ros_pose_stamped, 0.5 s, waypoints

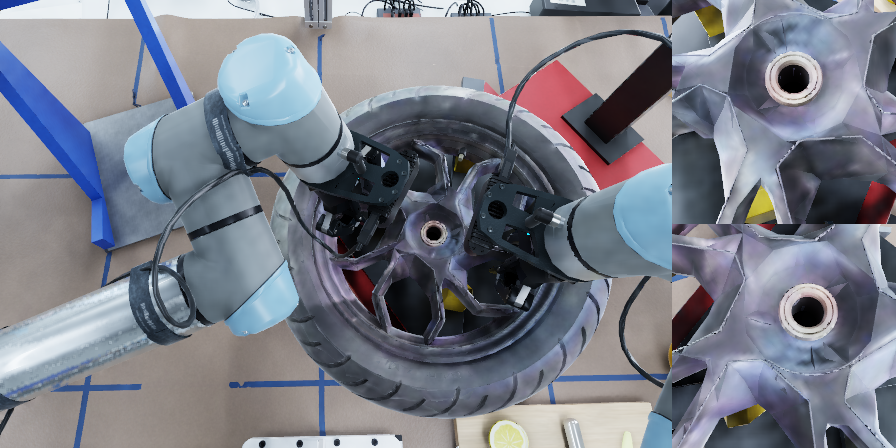R 355 -254 229, 16 3 -99, 91 -39 13, 30. L 439 -74 206, -2 -34 -94, -86 49 -15, 29. Camera 211 -19 794, 33 -2 -94, -3 -100 1
right_pose: {position: {x: 0.3548, y: -0.2537, z: 0.2292}, orientation: {x: 0.831, y: 0.550, z: 0.074, w: 0.030}}
right_gripper: {position: 0.0297}
left_pose: {position: {x: 0.4395, y: -0.0743, z: 0.2064}, orientation: {x: 0.484, y: -0.858, z: 0.144, w: 0.095}}
left_gripper: {position: 0.0292}

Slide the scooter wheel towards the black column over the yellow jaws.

right_pose: {position: {x: 0.3560, y: -0.2558, z: 0.2250}, orientation: {x: 0.831, y: 0.550, z: 0.082, w: 0.018}}
right_gripper: {position: 0.0189}
left_pose: {position: {x: 0.4421, y: -0.0766, z: 0.2090}, orientation: {x: 0.486, y: -0.860, z: 0.130, w: 0.086}}
left_gripper: {position: 0.0240}
